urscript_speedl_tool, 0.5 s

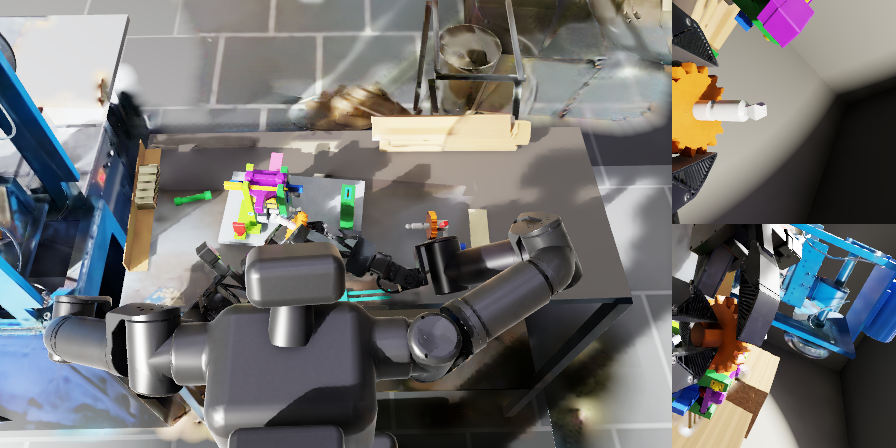R -70 1111 657, -90 -12 42, 43 -39 81, 22. L -80 1091 669, 69 -37 62, 30 -64 -71, 74. Camera 1276, 0 85 52, 100 0 0

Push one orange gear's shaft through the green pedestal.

speedl(in_tool([0.003, -0.001, 0.002, 0.00, 0.00, 0.00]), a=5) # right
rq_move(233) # right
speedl(in_tool([-0.001, 0.001, 0.000, 0.00, -0.02, 0.01]), a=5) # left
rq_move(20) # left
